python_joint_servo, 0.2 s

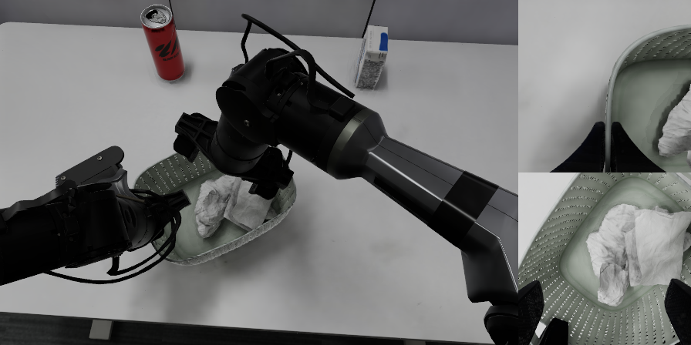R joints 52 111 -98 -1 65 72, 275 51 183, 15 24 -96, -32 -91 -28, 82. L joints -51 78 -41 26 48 -96, 212 158 123, 34 5 -94, 51 -85 14, 3. Camera 24 -12 678, 45 3 -89, 8 -100 0
right.servo_j([0.916, 1.934, -1.702, -0.009, 1.138, 1.257])
right.gripper.move(0.082)
left.servo_j([-0.887, 1.367, -0.717, 0.460, 0.839, -1.675])
left.gripper.move(0.003)

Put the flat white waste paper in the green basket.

right.servo_j([0.916, 1.915, -1.698, -0.012, 1.137, 1.238])
right.gripper.move(0.083)
left.gripper.move(0.000)
